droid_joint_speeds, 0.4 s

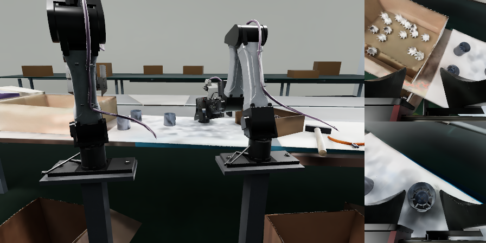R joints 2 115 35 63 -21 -6, 444 -155 24, 88 40 -27, 41 -91 -1, 85. L joints 18 61 37 -3 6 3, 329 320 160, 88 17 -45, 20 -98 0, 83. Camera -565 52 286, 96 -10 -27, -11 -99 0

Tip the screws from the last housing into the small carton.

[0.00, -0.52, 0.09, -0.61, -0.01, 0.01, 0.03, 0.00, 0.00, 0.00, 0.00, 0.00, 0.00, 0.04]
